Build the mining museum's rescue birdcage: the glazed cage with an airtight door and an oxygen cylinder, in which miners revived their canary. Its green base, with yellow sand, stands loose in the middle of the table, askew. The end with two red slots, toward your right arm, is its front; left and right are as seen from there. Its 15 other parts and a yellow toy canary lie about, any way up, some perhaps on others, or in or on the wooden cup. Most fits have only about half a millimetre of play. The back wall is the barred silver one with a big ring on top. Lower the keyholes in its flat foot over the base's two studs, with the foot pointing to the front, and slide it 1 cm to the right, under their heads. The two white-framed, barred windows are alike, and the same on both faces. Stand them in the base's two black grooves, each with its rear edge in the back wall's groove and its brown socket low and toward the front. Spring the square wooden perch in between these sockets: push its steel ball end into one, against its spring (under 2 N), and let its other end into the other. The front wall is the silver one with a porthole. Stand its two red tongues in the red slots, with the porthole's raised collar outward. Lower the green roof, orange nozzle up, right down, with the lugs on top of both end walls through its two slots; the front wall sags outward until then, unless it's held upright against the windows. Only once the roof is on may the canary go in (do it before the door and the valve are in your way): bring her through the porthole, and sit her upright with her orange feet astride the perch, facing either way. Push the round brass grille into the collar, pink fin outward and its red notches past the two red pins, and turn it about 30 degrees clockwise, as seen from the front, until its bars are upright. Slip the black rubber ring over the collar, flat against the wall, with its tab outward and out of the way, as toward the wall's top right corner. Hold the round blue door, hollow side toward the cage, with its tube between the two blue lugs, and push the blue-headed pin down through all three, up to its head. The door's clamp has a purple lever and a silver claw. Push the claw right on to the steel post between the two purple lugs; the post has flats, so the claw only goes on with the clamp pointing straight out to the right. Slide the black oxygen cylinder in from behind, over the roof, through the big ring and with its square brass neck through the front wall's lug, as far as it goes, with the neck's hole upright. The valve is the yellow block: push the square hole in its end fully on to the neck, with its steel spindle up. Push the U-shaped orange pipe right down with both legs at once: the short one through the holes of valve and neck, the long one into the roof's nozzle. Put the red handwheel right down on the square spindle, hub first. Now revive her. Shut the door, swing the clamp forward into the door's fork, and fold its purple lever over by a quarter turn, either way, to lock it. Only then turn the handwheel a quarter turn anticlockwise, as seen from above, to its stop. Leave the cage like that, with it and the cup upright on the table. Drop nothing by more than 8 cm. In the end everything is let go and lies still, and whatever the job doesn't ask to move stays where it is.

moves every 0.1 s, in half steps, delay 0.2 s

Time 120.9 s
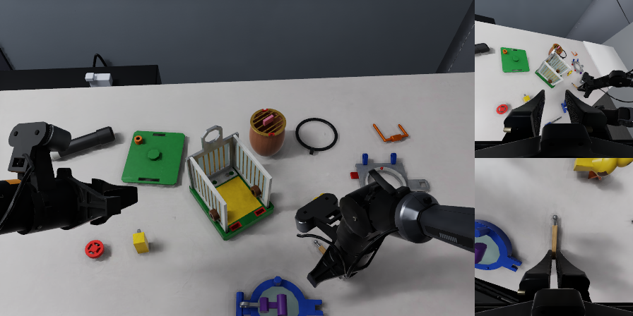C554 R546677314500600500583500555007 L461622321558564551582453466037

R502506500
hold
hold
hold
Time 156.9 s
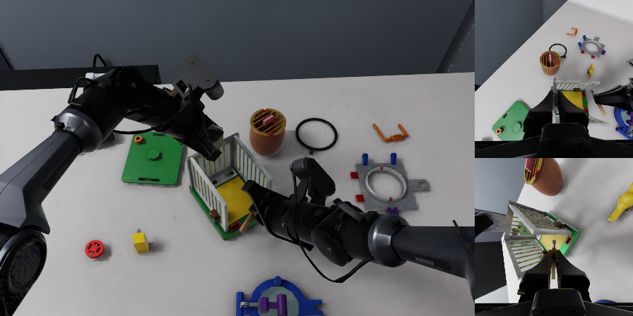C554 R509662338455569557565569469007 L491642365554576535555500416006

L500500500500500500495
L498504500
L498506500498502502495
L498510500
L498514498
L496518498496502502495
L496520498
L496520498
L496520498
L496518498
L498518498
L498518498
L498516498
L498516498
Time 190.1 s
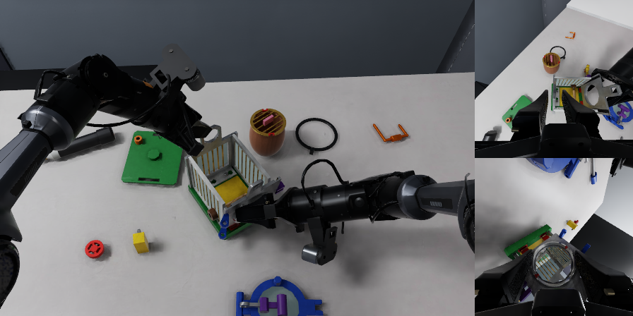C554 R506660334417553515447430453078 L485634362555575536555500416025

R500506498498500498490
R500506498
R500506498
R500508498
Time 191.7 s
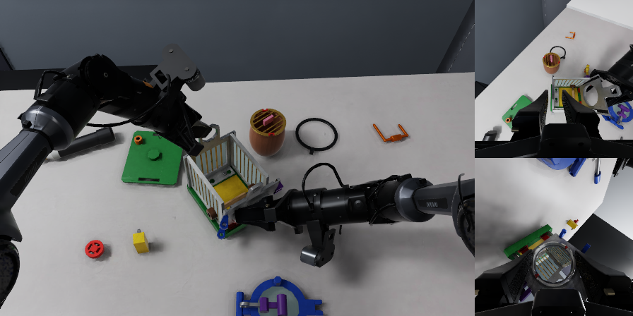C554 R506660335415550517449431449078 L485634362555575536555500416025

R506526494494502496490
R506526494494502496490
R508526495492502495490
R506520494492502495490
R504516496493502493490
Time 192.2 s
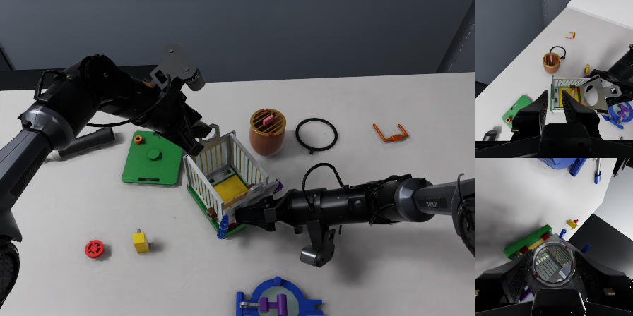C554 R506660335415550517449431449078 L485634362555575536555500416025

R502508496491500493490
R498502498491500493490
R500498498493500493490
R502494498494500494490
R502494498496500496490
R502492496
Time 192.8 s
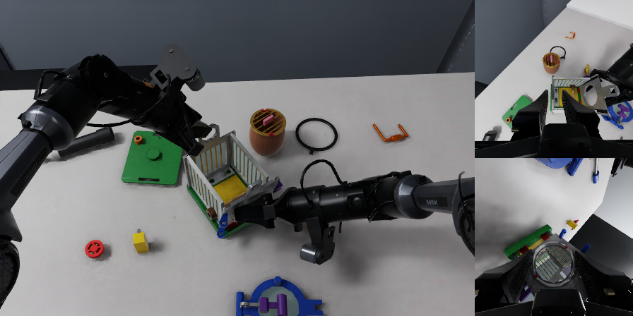C554 R506660335416552515448430451078 L485634362555575536555500416025

R500492494
R500492494
R500492496
R500492496
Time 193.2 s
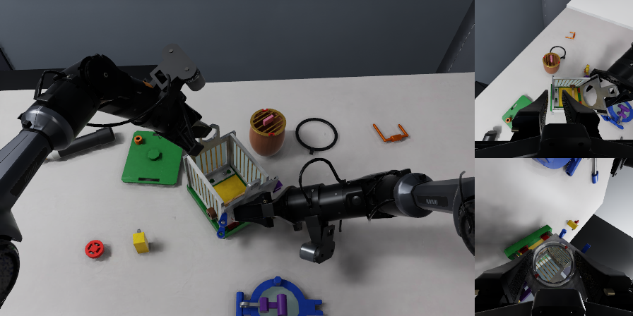C554 R506660335417553515447430452078 L485634362555575536555500416025

R500492496
R500492496
R500494496
R500496496
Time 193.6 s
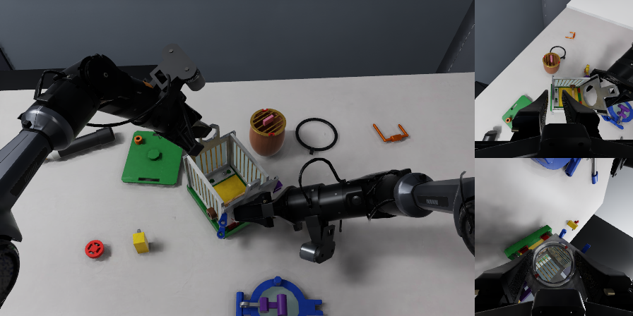C554 R506660335417554514447430452078 L485634362555575536555500416025

hold
hold
hold
hold
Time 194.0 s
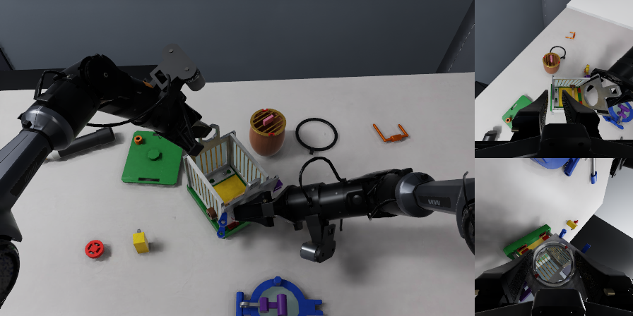C554 R506659335417554514447430452078 L485634362555575536555500416025

R502502496
R504502496
R504504496
R504506498
R504506500
R502508502
R502508504
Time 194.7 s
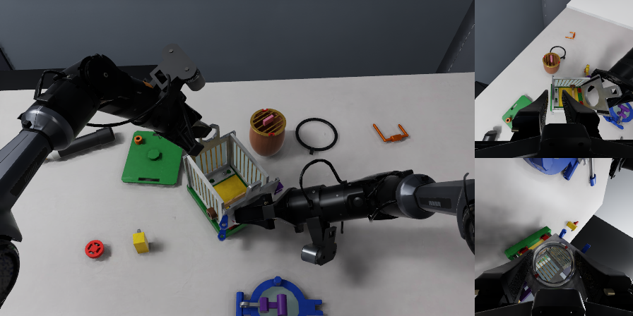C554 R506660334417554514446430453078 L485634362555575536555500416025

R502508504
R502508504
R502508504
R502508504
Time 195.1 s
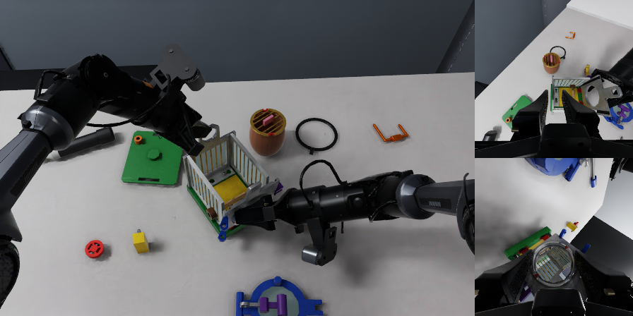C554 R506660334417554514447431451078 L485634362555575536555500416025

R502508504
R502506504
R502506504
R502506502
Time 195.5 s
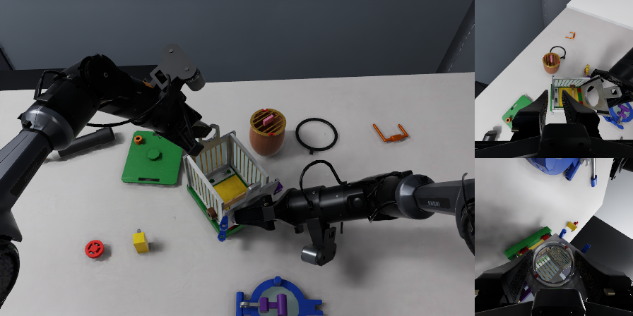C554 R506660334417554514447430451078 L485634362555575536555500416025

R502506502
R502504502
R502504502
R502504502
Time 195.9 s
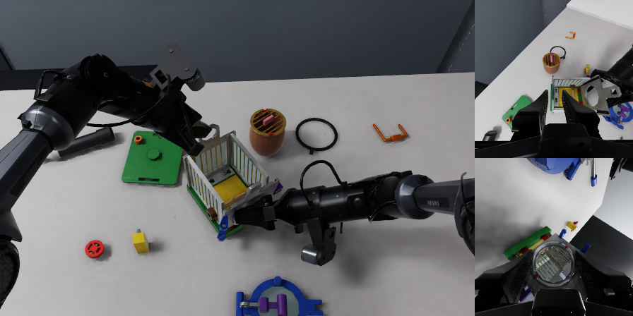C554 R506660334416553514448430451078 L485634362555575536555500416025

R502504502
R502504502
R502504502
R502504502
R502504500
R502504500
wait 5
R502500500
R504498502
R504496502
R506494502
R506496502
R506498502
R502498500
R500496502
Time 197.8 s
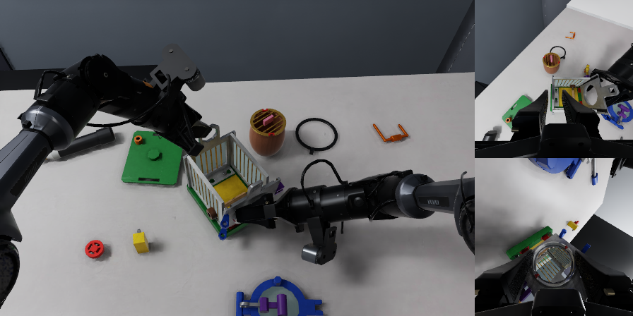C554 R506661335417554514447430453078 L485634362555575536555500416025

R500498500
R500498500
hold
R500494500
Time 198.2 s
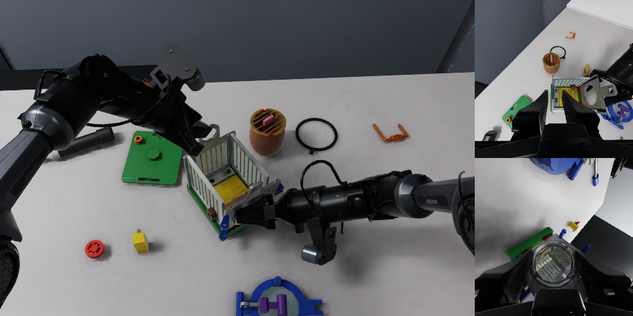C554 R506661335417554514447430453078 L485634362555575536555500416025

R500494500
R500494500
R500494500
R500494500
R500494500
R500496500
R500496500
R500496500
R500496500
R500496500
R500496500
R500496500
R500496500
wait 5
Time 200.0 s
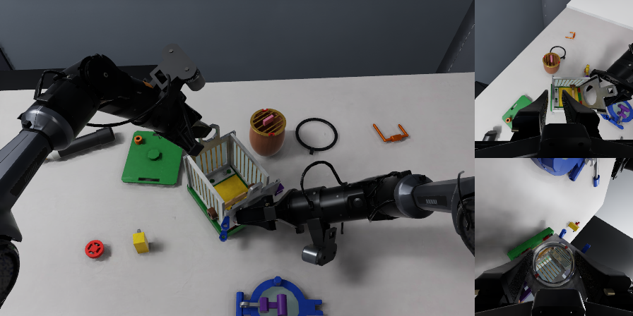C554 R506662335417554514447430452078 L485634362555575536555500416025

R498500502498500500490
R498502502
R498504504496498500490
R496508504
R498510504498498500490
R498514502502498502490
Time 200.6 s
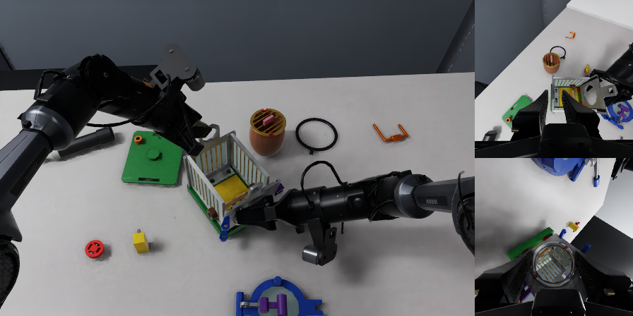C554 R507662335417554514447430452078 L485634362555575536555500416025

R498516502
R500516500504500502490
R498512500
R498510502
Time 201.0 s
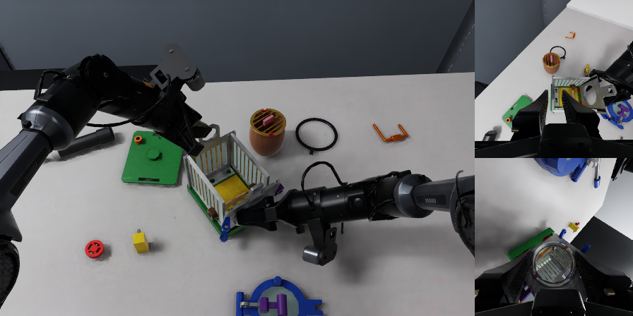C554 R507662335416553514448430451078 L485634362555575536555500416025

R498510502
R498510502
R498510502
R498508502
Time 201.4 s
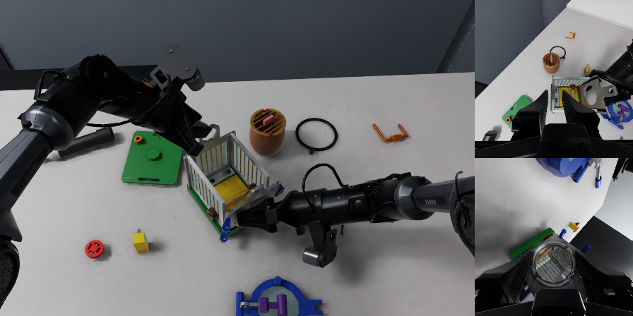C554 R507663335416552514448431450078 L485634362555575536555500416025

R498506500
R498504500
hold
hold
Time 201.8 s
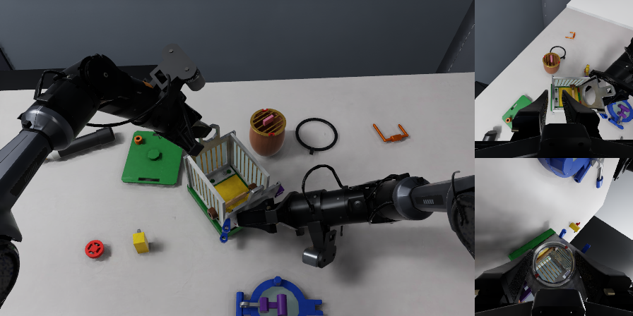C554 R507664335416552514448430450078 L485634362555575536555500416025

hold
R498500500500500500514 L492502479498492496535
R498500500500500500510 L483506459497484492535
R512494497500500500508 L476486448505474484521
R525488492 L472464452514466479500
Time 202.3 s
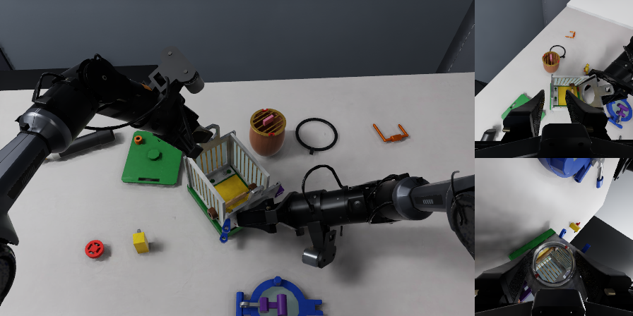C554 R507664335416552515448430450084 L485634360555575537556499417047

R545476486 L470436470522464478500
R556464478 L469420484528464476500
R544470481 L468412497530466476500
R520480481 L468410503530466476500
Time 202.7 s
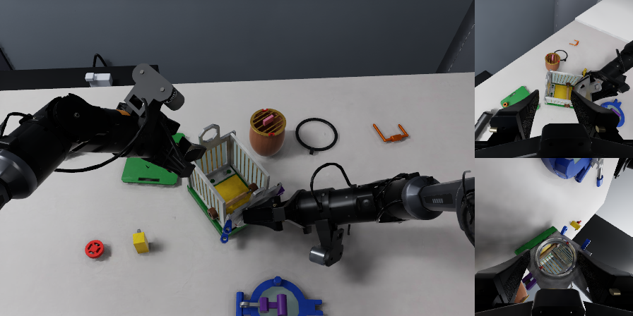C554 R511662335416552516447430452088 L480628351554567551569499428059

R503490482 L477440506521476486500
R499492484 L475444514519476485500
R499492484 L472442520522474482500
R499492486 L465446533522466480500
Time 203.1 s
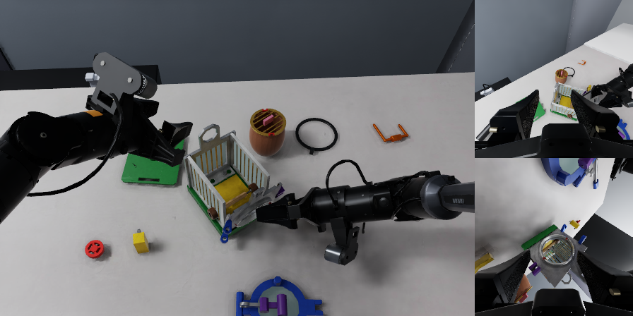C554 R515660335417553516447431452088 L475615351551552569580502440059

R499494488 L458454545520462479500
R498496494 L458494555511462483500
L463528559501464486500
L469548556497470492500
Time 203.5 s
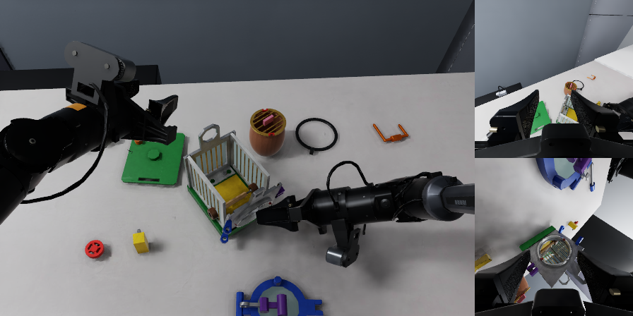C554 R515659333416552515448430451088 L470607357541538583589500455059

L478568550490476495500
L482578545488480497500
L485586543486482499500
L490562529490488499500
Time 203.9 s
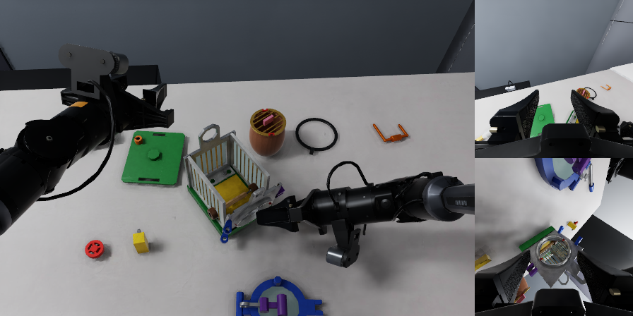C554 R515659333416552515448430451088 L464614365529537588596496471059

L492564523490490501500
L490570523488490501500
L488586527486488503500
L492566519490492501500
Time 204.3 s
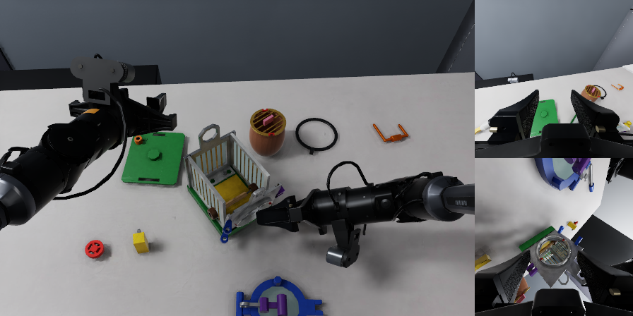C554 R515659333416552515448430451088 L462625369522543587597494478059

L489566515490492503500
L489572515488490505500
L485590515485490507500
L489570511488492505500
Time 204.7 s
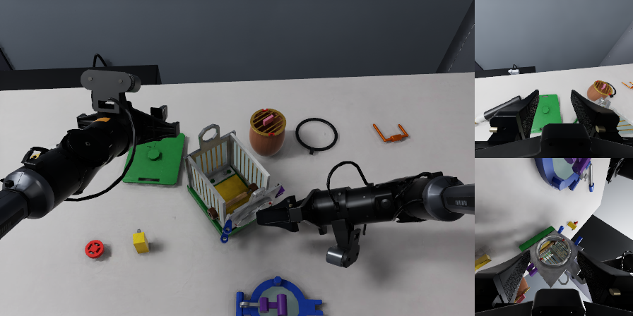C554 R515659333416552515448430451088 L461635372517549585598494483059

L490570505488492503500
L488570503488492503500
L486576503488492505500
L488570501488494505500
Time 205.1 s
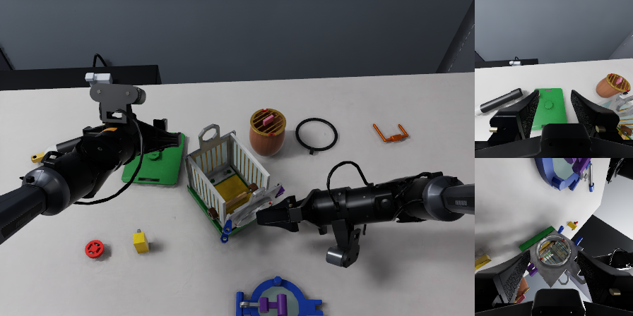C554 R515659333416552515448430451088 L459646374513555582599495488059

L490552501492496505500
L492542501494496504500
L492538501494496504500
L492536501494496504500
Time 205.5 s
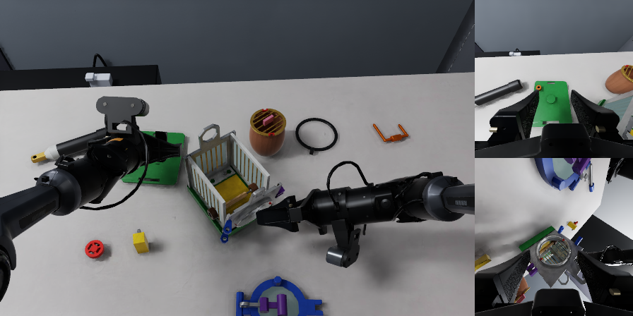C554 R515659333416552515448430451088 L458655374509560579600496491059

L492534499494498504500
L494530500494498504500
L494528502496496502500
L492528501496496502500
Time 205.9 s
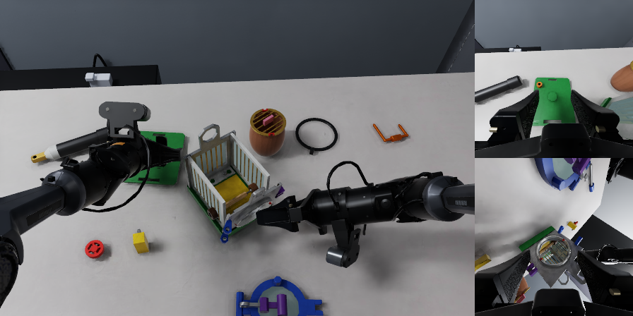C554 R515659333416552515448430451088 L457659373508562578600497492059

L494528502
L494520502
L496516502
L494512500
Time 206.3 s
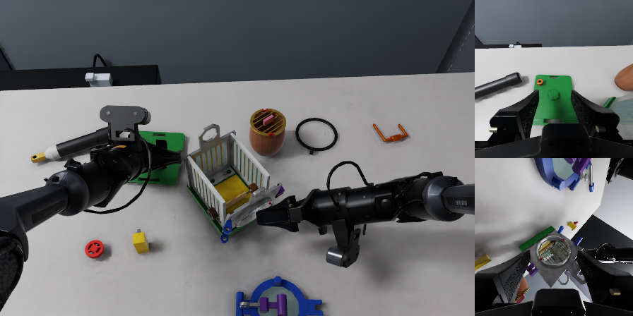C554 R515659333416552515448430451088 L457662373507564577600497494059

L496512500
L496512500
L496512500
L496510500
L498506500
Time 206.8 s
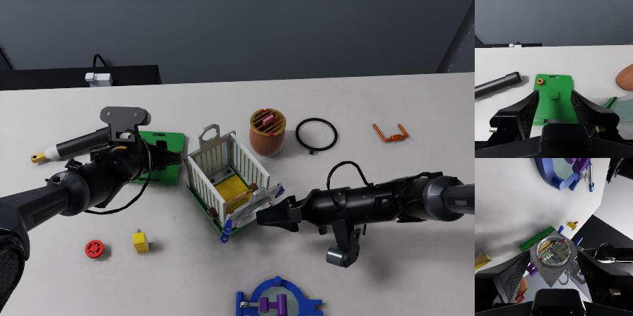C554 R515659333416552515448430451088 L456663373506564577600497494059

hold
hold
hold
hold
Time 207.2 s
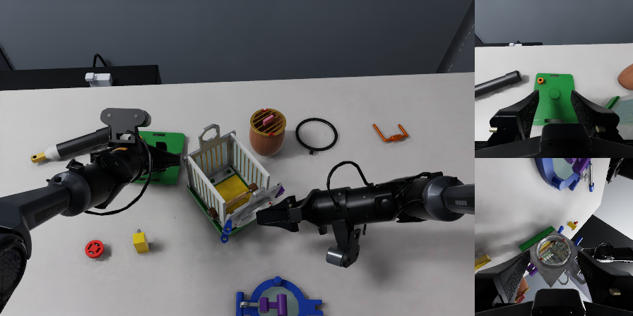C554 R515659333416552515448430451088 L456664373506564577600498494059

L502512506498502502483
L501522510498502502483
L503528516498502500491
L504524520
L506518523
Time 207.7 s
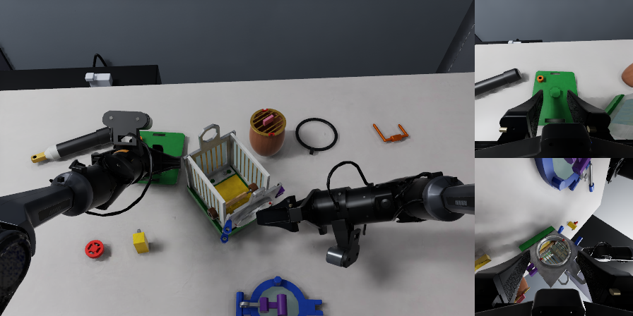C554 R515659333416552515448430451088 L456667374506566575600499494044

L505510518
L505506516
L503504516
L503504518
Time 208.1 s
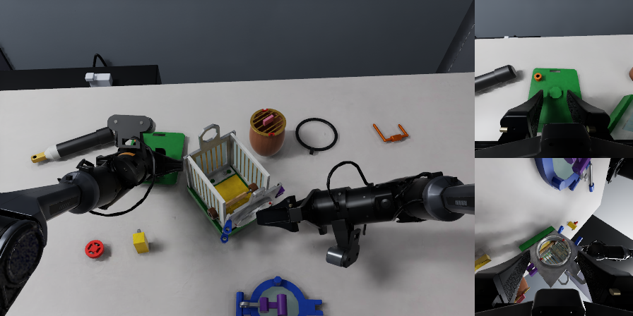C554 R515659333416552515448430451088 L456672375506567574600499493043

L503502516
L501502516
L503500514
L501496512
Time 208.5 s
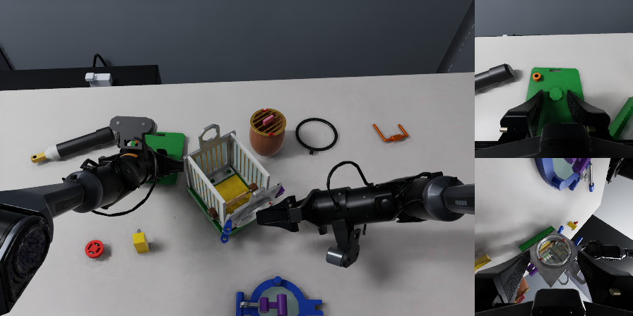C554 R515659333416552515448430451088 L457675377506567574600499493043

L501492510
L501492510
L501492508
L501490508
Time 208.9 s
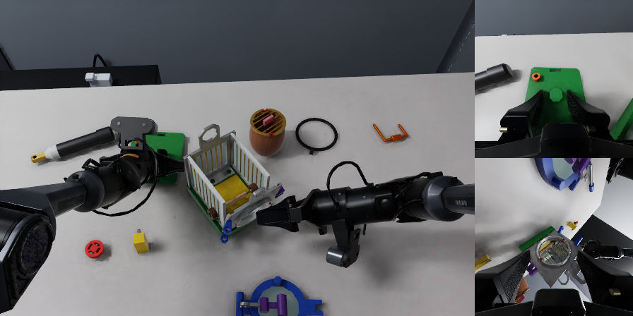C554 R515659333416552515448430451088 L457675377506566575600499493043

L502492506
L502494504
L500496502
hold
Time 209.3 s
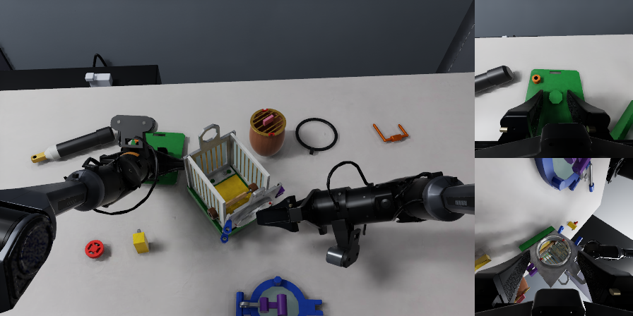C554 R515659333416552515448430451088 L457675378506566575600498493043

hold
R497486484494506502460 L500498500500500500460
R494470469486512503460 L500500500500500502460
R492454469475524506461 L500490500500500502473
R494448477471534508480 L500478500500500500477
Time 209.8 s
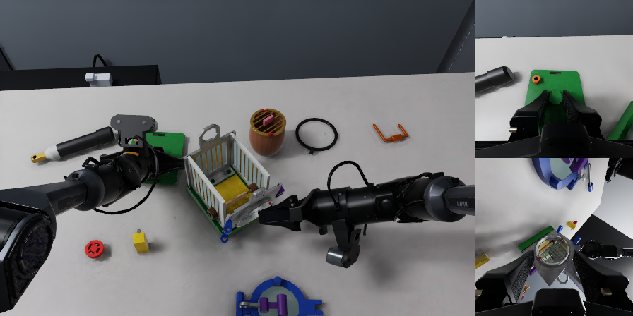C554 R515658333416552515448430451073 L457675378506566575600498493028

R498446500471542510493 L492450497504500502477
R503448516475546512500 L485422493506502502477
R506456527479542512500 L471408486509502507490
R508462529483538511500 L464414475511502509490
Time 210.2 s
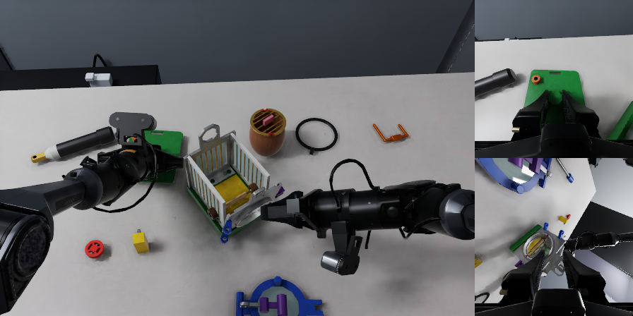C554 R513647329416550522445422470035 L456671378505565576600501493024

R510468529485534511500 L458424471511502511490
R508478521489526507500 L470450478507502509490
R508478523491524509500 L468446475509504513490
R510474527489526509500 L466440469511504515490
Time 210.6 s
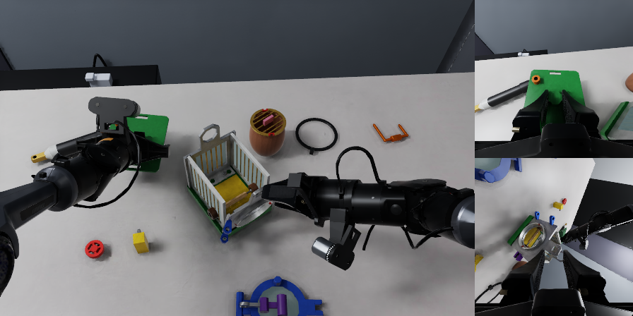C554 R514640333419547533446417487035 L450657376502560580600505493024

R511468533489530513500 L459428463513504515490
R508476527491524509500 L470442474511504513490
R508472529493524511500 L472444468511506515490
R510468531493524513500 L471442458511508517490
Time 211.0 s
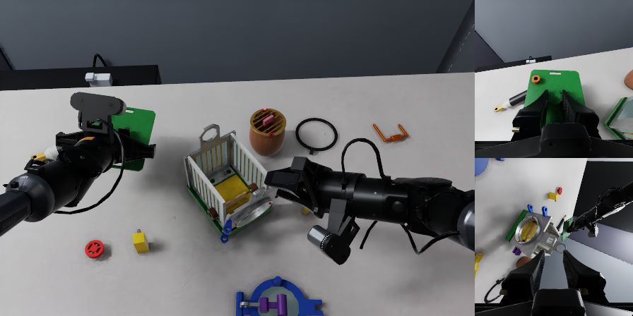C554 R515636336421545541450414499035 L444648372500555583599512492024

R513462537493528515500 L472434448513510519490
R510470529493522511500 L481448462511508515490
R512468531493524511500 L491452457509512517490
R513464533491528515500 L498450446509518519490
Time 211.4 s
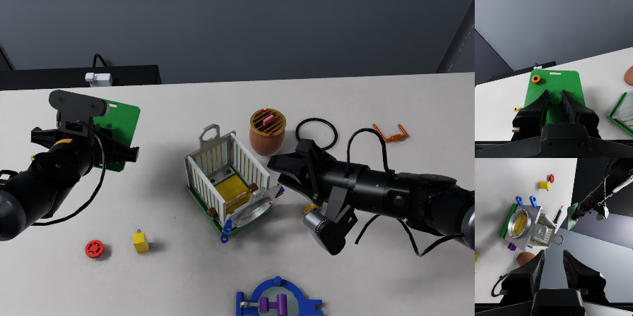C554 R516632340423542549456411507035 L439639366498550587597521490024

R515460535491528517500 L501448440508522523490
R521454540490532521500 L521452435506530523490
R523448544488536525500 L537460433502536524490
R517462533490528519500 L536478449501528518490
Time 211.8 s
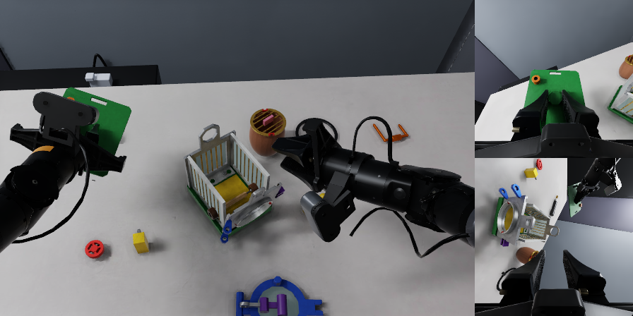C554 R518626344427538556465408517035 L438630358501544590593532483024

R519460534488530523500 L550486452499532518490
R523456536488532525500 L564490451497538518490
R529448540486536531500 L577490446496546520490
R531446541485538533500 L585492445496550520490
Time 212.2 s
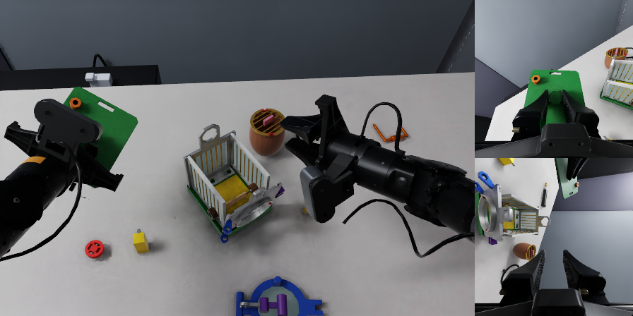C554 R520621349432534564476406525035 L442625351509543590587541472024

R531450537483536535500 L585498443498550520490
R531452535483536537500 L585500443498550520490
R532454531481534537500 L581500442501548518490
R532456531481534537500 L579500442501546518490
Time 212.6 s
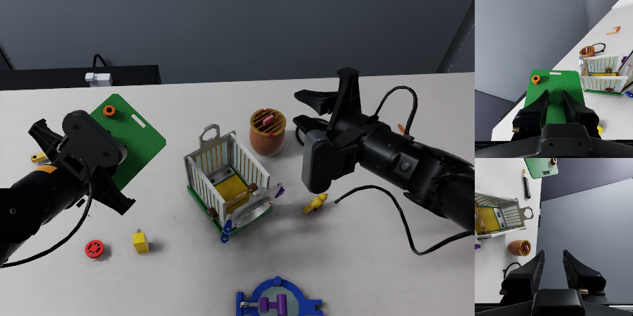C554 R524612355441528575501407536035 L455623343527546585569552450024

R530460526481532539500 L573500442502546520490
R530464524481532539500 L567502439502546520490
R528468520481530539500 L559502438506546525490
R529470518479530538500 L555502436508546527490
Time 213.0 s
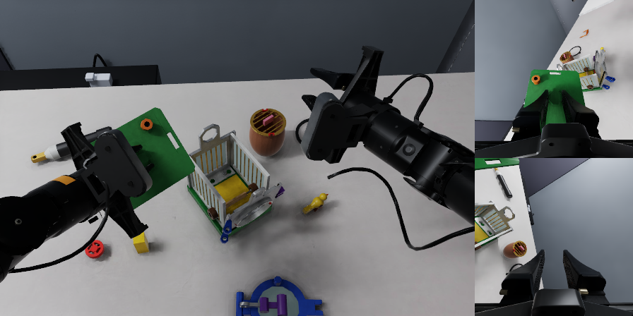C554 R528606359449525582523412542035 L465622336541548578551559437024

R527474516479528538500 L545502437512544529490
R525476514479526540500 L537506437512542529490
R521480512477526540500 L527506438514538531490
R519482510477524540500 L521506439516536531490
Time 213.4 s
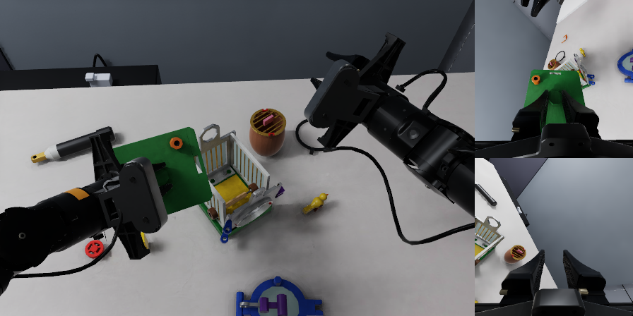C554 R533601363458525588550426545035 L474621327552551569523569432024

R515486507475524540500 L510508445520534532490
R514490503475522540500 L504508448522532532490
R510494501475520540500 L500508454520528530490
R508496501475520540500 L497506462518522526490
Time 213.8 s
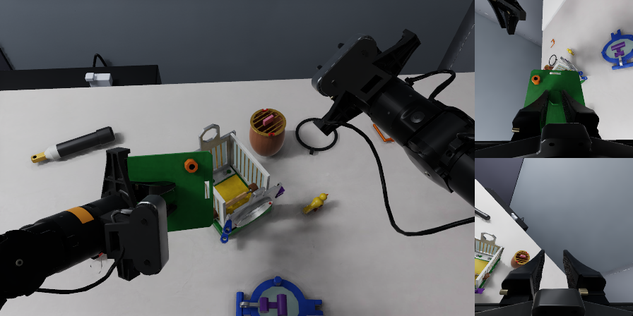C554 R535599364465527590571445544035 L477621320555553565498578438024

R502498498473518540500 L498506474511514517490
R498502496471518540500 L501506482503508508490
R495508492469516540500 L503506488
R491510491469514540500 L503506488
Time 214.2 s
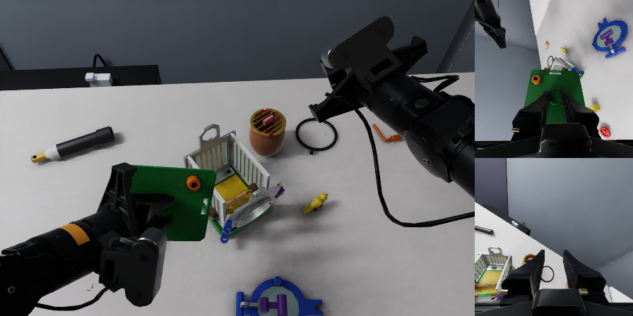C554 R536598364469532589585468541035 L476621315555553564482583447024

R487514489467512537500 L503506488
R483516487467512537500 L503506488
R477522484465510537500 L501504492
R473524482463510537500 L500504494
